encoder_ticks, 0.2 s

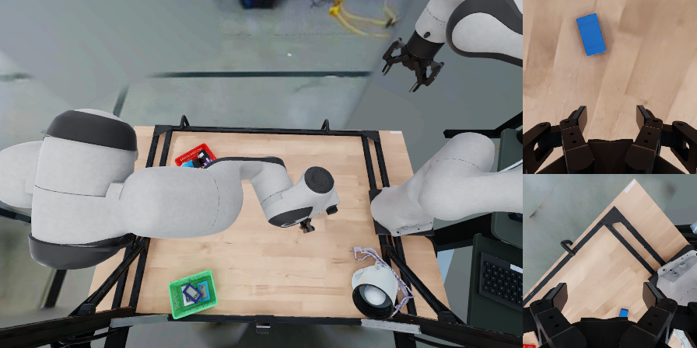R joints -37 -53 -27 -149 -22 99 38, 296 -375 397, 0 0 -100, -70 -71 0, 85. L joints -51 35 46 -121 -41 140 -39, -45 -113 104, -1 -3 -100, -96 -29 2, 58. Camera -258 30 930, 41 -1 -91, 2 -100 2
1622,1445,1741,351,1800,3170,2484,85,1470,2446,2572,677,1583,3645,1601,58

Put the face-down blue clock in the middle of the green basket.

1622,1445,1741,351,1800,3170,2484,85,1550,2528,2553,800,1579,3578,1535,58
